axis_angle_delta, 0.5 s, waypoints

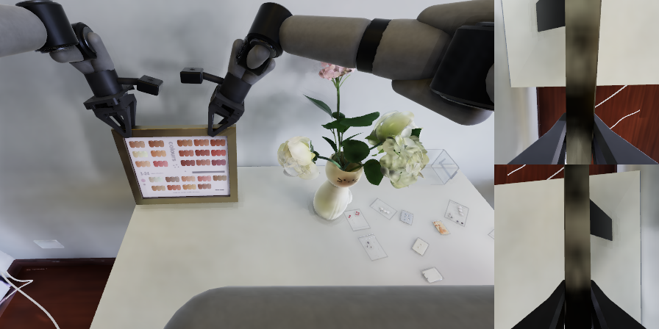R 514 140 228, -19 49 -85, 98 3 -21, 19. L 507 331 230, -19 -15 -97, -98 -4 20, 19. Base. Camera 65 61 574, 70 0 -72, 0 -100 0

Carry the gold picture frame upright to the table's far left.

right position: 0.3 0.0 -1.2; rotation: -0.10 0.99 0.01 0.6; gripper: 0.5
left position: 0.3 0.0 -1.5; rotation: 0.67 0.44 -0.59 0.3; gripper: 0.5
base: 0.0 0.0 0.1
